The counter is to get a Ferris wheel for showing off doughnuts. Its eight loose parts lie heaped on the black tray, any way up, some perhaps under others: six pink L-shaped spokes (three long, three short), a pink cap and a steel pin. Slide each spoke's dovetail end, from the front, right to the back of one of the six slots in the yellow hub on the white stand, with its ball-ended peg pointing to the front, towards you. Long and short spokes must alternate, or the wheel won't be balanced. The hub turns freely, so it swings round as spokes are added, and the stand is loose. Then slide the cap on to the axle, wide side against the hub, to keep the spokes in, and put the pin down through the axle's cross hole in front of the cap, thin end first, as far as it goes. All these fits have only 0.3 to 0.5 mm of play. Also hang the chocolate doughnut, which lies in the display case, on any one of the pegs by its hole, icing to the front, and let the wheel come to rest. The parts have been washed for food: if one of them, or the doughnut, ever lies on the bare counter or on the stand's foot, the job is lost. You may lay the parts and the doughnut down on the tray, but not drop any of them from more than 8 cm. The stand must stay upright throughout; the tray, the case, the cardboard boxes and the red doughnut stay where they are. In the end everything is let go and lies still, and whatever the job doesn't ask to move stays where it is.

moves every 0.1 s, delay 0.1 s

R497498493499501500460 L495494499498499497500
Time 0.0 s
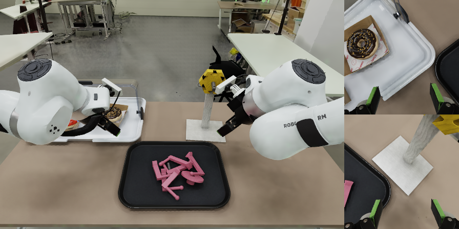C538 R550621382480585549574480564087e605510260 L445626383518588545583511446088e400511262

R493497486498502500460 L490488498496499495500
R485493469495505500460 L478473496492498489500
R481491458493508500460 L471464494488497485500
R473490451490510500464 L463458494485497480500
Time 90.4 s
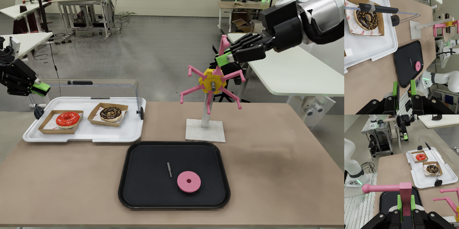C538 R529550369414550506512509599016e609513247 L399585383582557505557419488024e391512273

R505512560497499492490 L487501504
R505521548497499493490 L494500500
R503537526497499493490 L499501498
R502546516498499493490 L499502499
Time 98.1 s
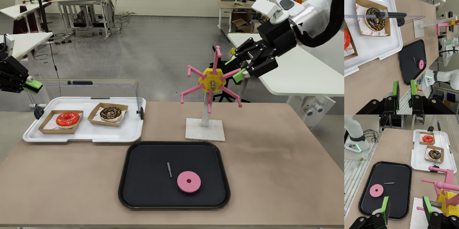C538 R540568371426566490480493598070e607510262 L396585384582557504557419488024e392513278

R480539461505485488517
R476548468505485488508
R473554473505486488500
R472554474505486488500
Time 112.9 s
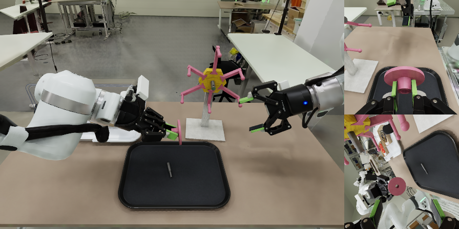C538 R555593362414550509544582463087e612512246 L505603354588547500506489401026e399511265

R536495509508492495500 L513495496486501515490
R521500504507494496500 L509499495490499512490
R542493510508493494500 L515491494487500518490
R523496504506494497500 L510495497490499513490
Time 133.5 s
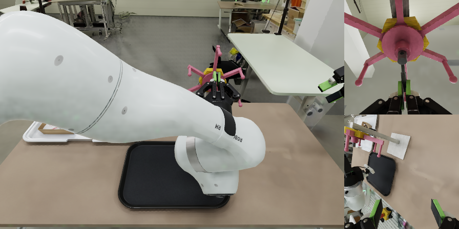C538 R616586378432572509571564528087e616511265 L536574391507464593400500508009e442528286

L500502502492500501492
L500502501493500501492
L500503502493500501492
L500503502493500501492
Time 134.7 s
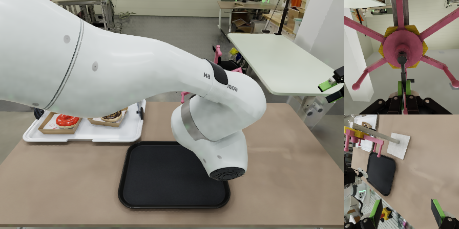C538 R616586378432572509571564528087e616511265 L536574394508490599400500508009e435523284

L500504503492500500492
L500503503493500500492
L500501501497500501492
hold
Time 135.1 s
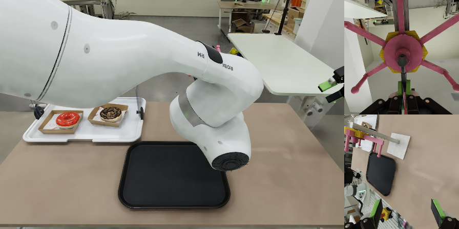C538 R616586378432572509571564528087e616511265 L536575395508500600400500508009e434522284

hold
hold
L499503500
L499506500
L500506500
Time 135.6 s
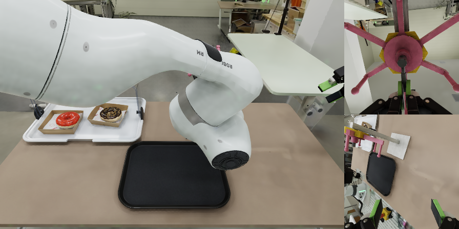C538 R616586378432572509571564528087e616511265 L536575395508500600400500508009e434522284

L500507500
L500506500
L500506500
L500504500499500499492
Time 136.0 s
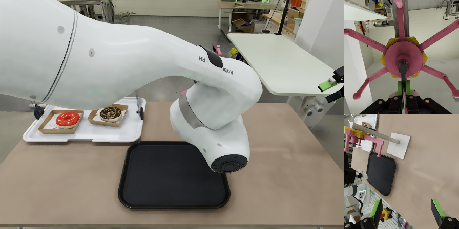C538 R616586378432572509571564528087e616511265 L536578395508500600400500508009e435523284

L500504500
L500503500
L500502500
L500502500
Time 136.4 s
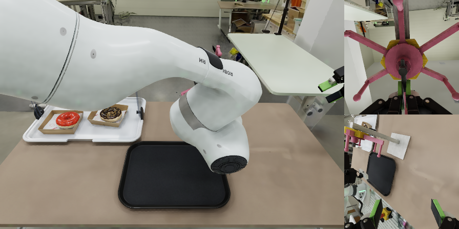C538 R616586378432572509571564528087e616511265 L536579395508500600400501508009e435523284

L500502500
L500502500
L500502500
L500502500
L500502500
L500502500
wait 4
L500502500500500500519
L500502500500500500519
L500502500500500500518
L499495500501499500509
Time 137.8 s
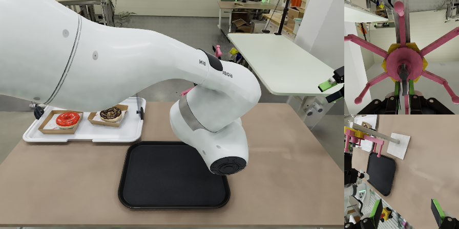C538 R616586378432572509571564528087e616511265 L536581395508501600400501508023e435523285

L500494500
L499498499
hold
hold
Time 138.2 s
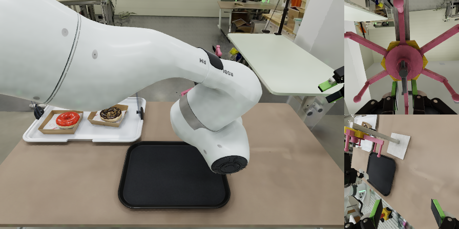C538 R616586378432572509571564528087e616511265 L536579395508501600400501508027e435523284

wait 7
L500500495
L499500489
L494501479498498496500
L489503474496496491500
L479507476491491482524
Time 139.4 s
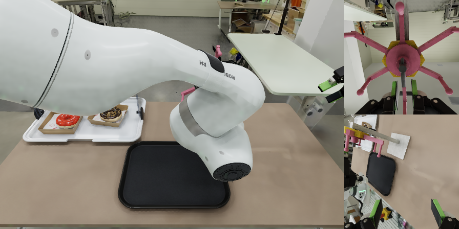C538 R616586378432572509571564528087e616511265 L534580388505503600400507505027e433521282

L473511482487486475524
L469513488484484471522
L469513490484483469512
L468514490486482469500
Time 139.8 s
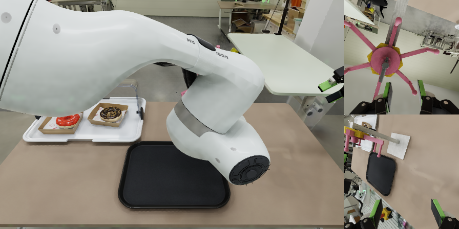C538 R616586378432572509571564528087e616511265 L523584382490522597410541482051e429519278

L469513490487481469500
L471514489490479469500
L471513490491478469500
L471513491492477470500
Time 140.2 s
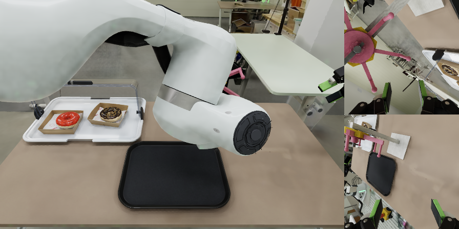C538 R616586378432572509571564528087e616511265 L510589378478545586448569450052e423516275

L471513490492477470500
L471512491493476470500
L472513490495475471500
L473512491496473473500
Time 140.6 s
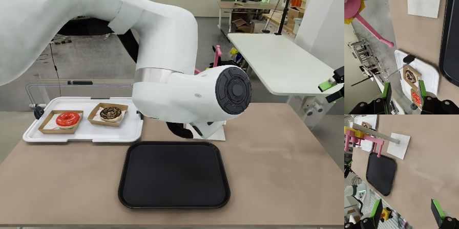C538 R616586378432572509571564528087e616511265 L498595374473565572503575434052e416513272

L473512490497472473500
L474511493497472473500
L473512494498472474500
L474512501498471475500
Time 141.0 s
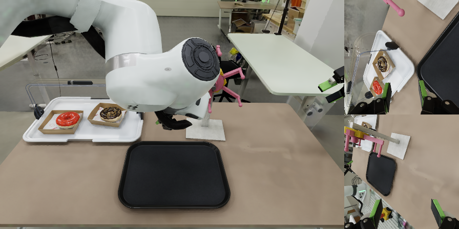C538 R616586378432572509571564528087e616511265 L486599370474578557557560444052e409512268

L476511506499470476500
L477510512500469476500
L478510514500469477500
L478510515500469478500
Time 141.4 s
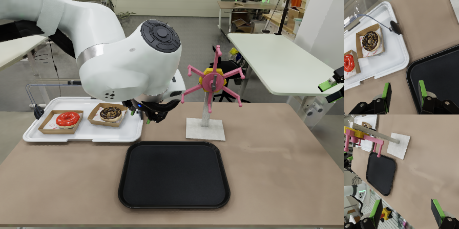C538 R616586378432572509571564528087e616511265 L475604373480587545593532479052e404511266

L478510516500468478500
L478510515501468478500
L478510515501468479500
L478510515501467480500
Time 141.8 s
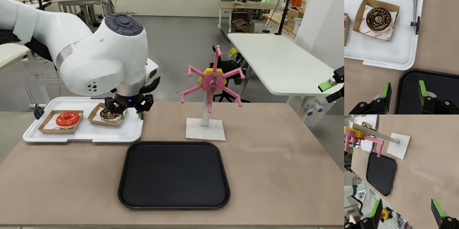C538 R616586378432572509571564528087e616511265 L466608379489592538596500527052e402511266

L479509515501466481500
L479510515501466481500
L478510516501467481500
L478510517502467481500
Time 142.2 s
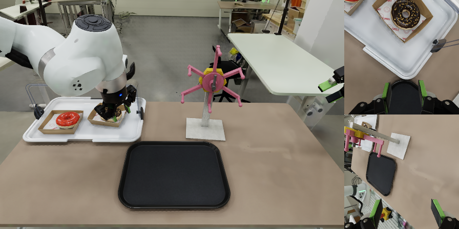C538 R616586378432572509571564528087e616511265 L455613386498594535562474574052e400511267

L479510516502466481500
L480510516502466482500
L479510516501466482500
L478510517501466482500
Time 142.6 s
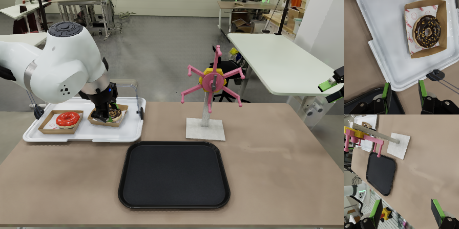C538 R616586378432572509571564528087e616511265 L446616391504593537515463591052e400511267

L478510516502466482500
L481511520502470485500
L484512524501474488500
L492515532501484493500
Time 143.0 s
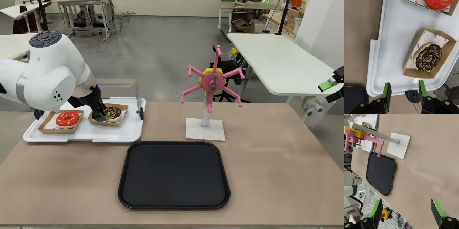C538 R616586378432572509571564528087e616511265 L437620397508591541463464586052e401512271

L496517536501493497500
L500514530
L500509522
L501501510
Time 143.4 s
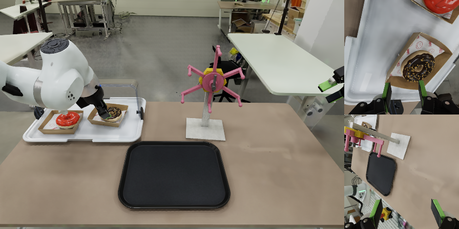C538 R616586378432572509571564528087e616511265 L436627409507590543452466581052e406514283

L500500504
hold
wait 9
L501506504
L502512507
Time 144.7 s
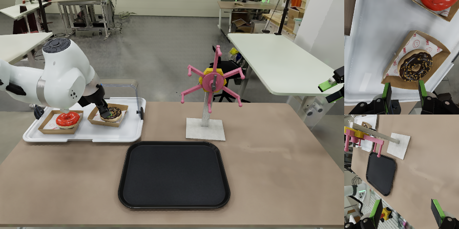C538 R616586378432572509571564528087e616511265 L436627411508590543452466581052e408516286

L504520511
L505523513500500499500
L504523512
L502520511
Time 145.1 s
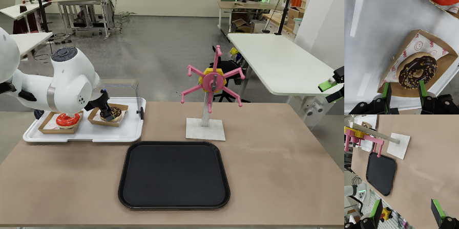C538 R616586378432572509571564528087e616511265 L437635415508590543452466581052e410518292

L501515509
L502512507
L502508505
L501506503
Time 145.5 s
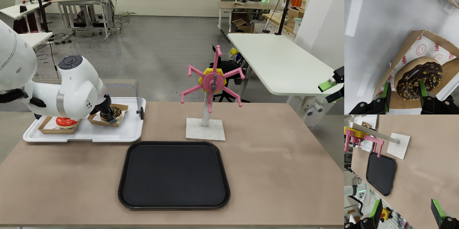C538 R616586378432572509571564528087e616511265 L437642418508590543452466581052e413521298

L500502501
hold
L500500500500500500460
L500500500500500500460
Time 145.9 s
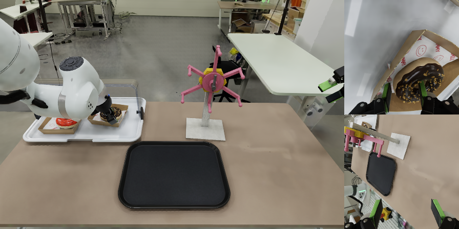C538 R616586378432572509571564528087e616511265 L438642419508590543452466581049e413522299

L500500500500500500460
L500500500500500500462
L500500499500500500467
L500500499500500500467
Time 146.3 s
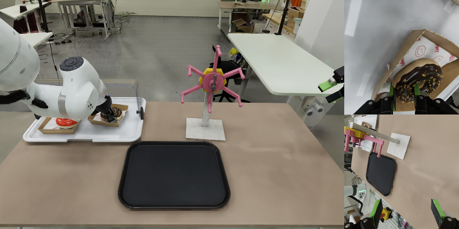C538 R616586378432572509571564528087e616511265 L438643419508590543452466581033e413522299

L500500500500500500468
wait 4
L500497499
L500494499
L499486495
L498480491
L498474486
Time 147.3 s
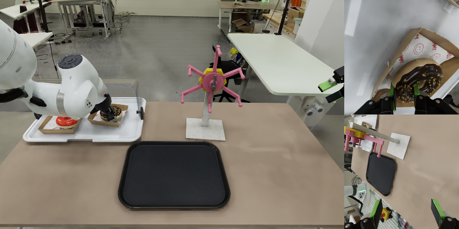C538 R616586378432572509571564528087e616511265 L437638418508590543452466581032e412520295

L498473483
L498480486
L498486490
L499495496
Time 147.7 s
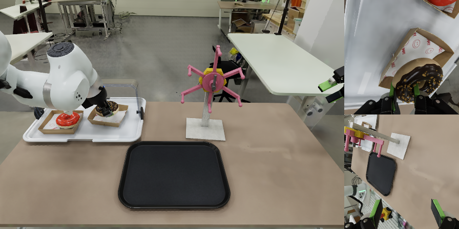C538 R616586378432572509571564528087e616511265 L437630413508590543452466581032e408516288

L500498498
hold
hold
hold
L501497494
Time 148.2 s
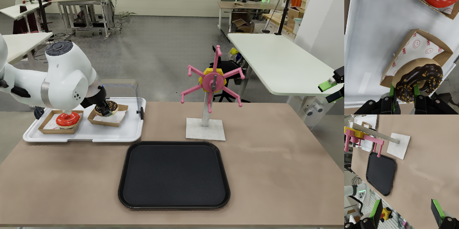C538 R616586378432572509571564528087e616511265 L437629412508590543452466581032e408515286

L500495488
R490501498499501500476 L502489474
R480501496498502501476 L502485465
R458502492496504503479 L515483459501504496490
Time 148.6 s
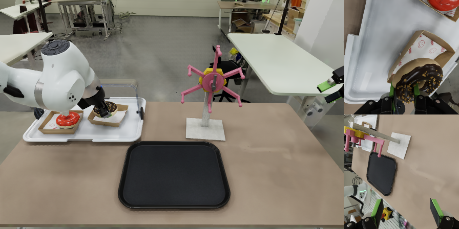C538 R612586377431572508571565526075e615511262 L437625404508590543452466581032e404513279

R445503489496507504488 L525483460501508493490
R434504486495508505500 L543486463501513488490
R432504486495509505500 L551485466502516486490
R432504486495508505500 L556485468502518484490
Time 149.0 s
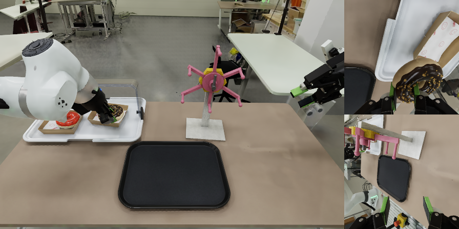C538 R587586372427567510568572514063e614512251 L453618388528587541462470588032e397511267

R432505487495508504500 L555486468502517484490
R432504486494509505500 L555485469502517484490
R432503487494509505500 L556485469502517485490
R432504487495508505500 L556485469502518485490
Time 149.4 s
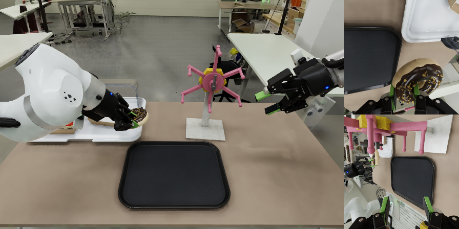C538 R562587367424564512564577502063e614513243 L474613376552578534477474594032e389512267

R431504487495508505500 L556484469502518484490
R436505489495508504500 L552485471502516485490
R439507491496508504500 L548487474502514486490
R452510497497505503500 L535490483501510490490
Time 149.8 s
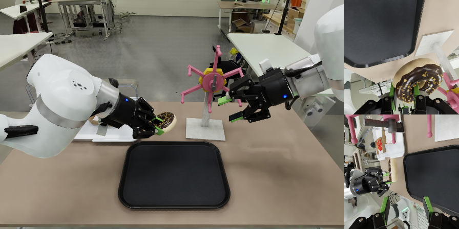C538 R534589361421559515558581489063e614513241 L496607362574564520496475597032e382514274

R462515501498503502500 L523493490501507493490
R479513505 L508497498501503498490
R486508504 L503499500
R496504502
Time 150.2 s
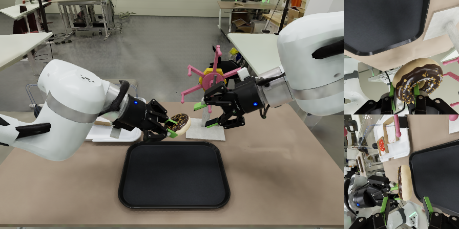C538 R521593361420558516556582485063e611512247 L505604358581558513503474597032e382515278

R499501502
hold
hold
hold
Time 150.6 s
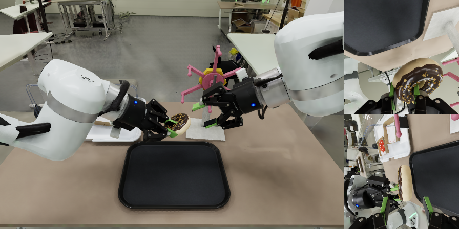C538 R520594361420558517556582485063e611512248 L504604358580558514502474597032e383515278

hold
hold
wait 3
R495503501
R491506501
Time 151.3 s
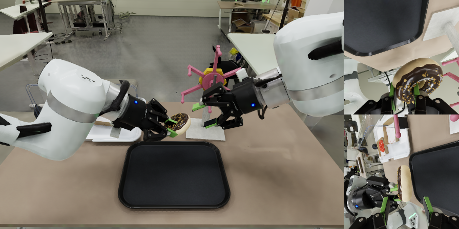C538 R520594361420558517556582485063e611512248 L504604358580558514502474597032e383514278

R486510502
R486510503501501499500
R488509503
R493505502
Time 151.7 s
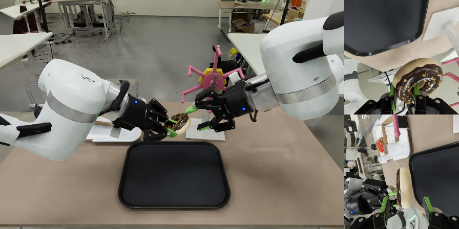C538 R515598362421558518556581485063e609511252 L504604358580558514502474597032e383514278

R495503501
R495503502
R493504501
R493505502
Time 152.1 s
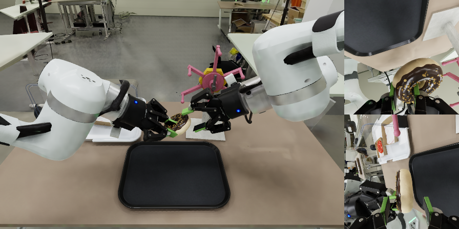C538 R512599362421558518556581485063e607511255 L504604358580558514502474597032e383514278

R495503501
R496503501
R496502501
R497501501
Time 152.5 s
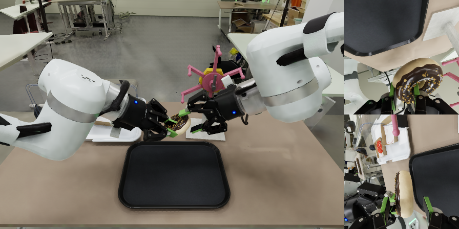C538 R511601363421558518556581485063e606511257 L504604358580558514502474597032e383514278

hold
R500500500500500500460
R500500499500500500460
R500500499500500500460
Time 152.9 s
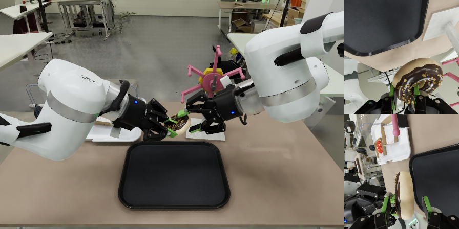C538 R510601363421558518556581485056e606511258 L504604358580558514502474597032e383514278

R500500499500500500460
R500500500500500500460
R500500500500500500466
R501501500500500500474
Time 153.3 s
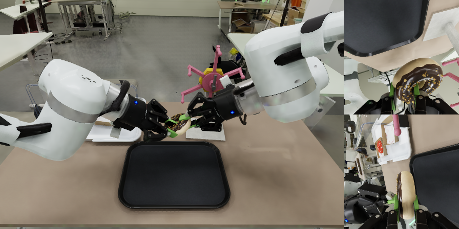C538 R510601363421558518556581485025e606511257 L505604358580558514502474597032e383514278

R501501500500500500475
R501501500500500500475
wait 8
L500499500500500499514
L500499500500500499511
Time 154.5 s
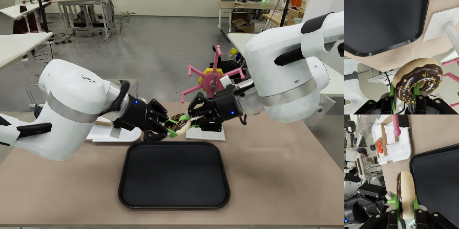C538 R510601363421558518556581485024e606511257 L505604358580558514502474597032e383514278

L500500500500500500511
L500501500500500501505
R496495500 L501504498
R497497500 L501503498
